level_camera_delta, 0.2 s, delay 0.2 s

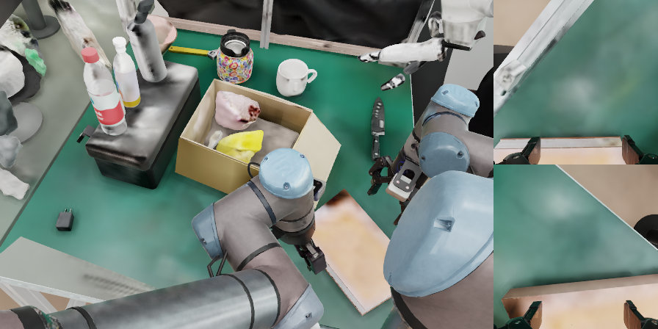R 343 803 513, -18 97 -14, 43 -5 -90, 88. L 136 777 395, 21 97 10, -51 2 86, 87. Camera 888, 3 78 62, 100 -3 0

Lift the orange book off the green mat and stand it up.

R509516506499490505500 L517525503501506500500
